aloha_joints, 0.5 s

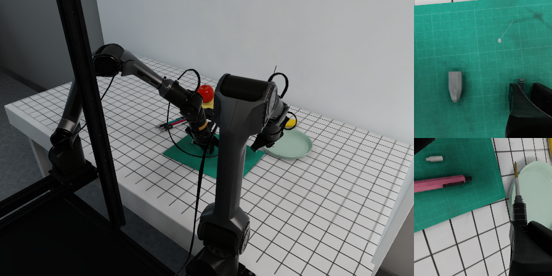R joints 12 97 -57 20 22 -84, 400 -175 100, 47 28 -84, 88 -23 42, 13. L joints -50 118 -76 27 41 -67, 341 14 19, 41 -1 -91, -1 -100 1, 17. Camera -351 -530 668, 64 51 -56, 63 -78 1
[-0.867, 2.060, -1.322, 0.478, 0.710, -1.170, 0.17, 0.216, 1.688, -0.999, 0.355, 0.376, -1.468, 0.13]

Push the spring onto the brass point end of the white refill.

[-0.868, 2.058, -1.317, 0.482, 0.710, -1.172, 0.05, 0.216, 1.688, -0.999, 0.355, 0.376, -1.468, 0.00]
